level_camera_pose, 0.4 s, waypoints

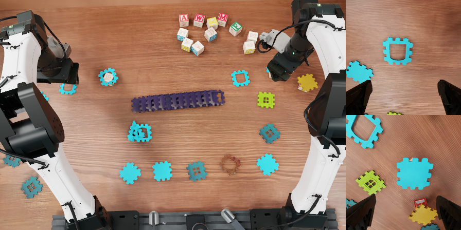R 307 804 406, 0 100 0, 69 1 72, 81. L -358 808 374, -2 100 -1, 100 2 -6, 79. Camera 887, -3 95 31, 100 3 0
R577701352500600500569501572081 L411702344498600499600502494079

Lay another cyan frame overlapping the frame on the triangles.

R577701352500600500569500572080 L407718347500600498600500491080
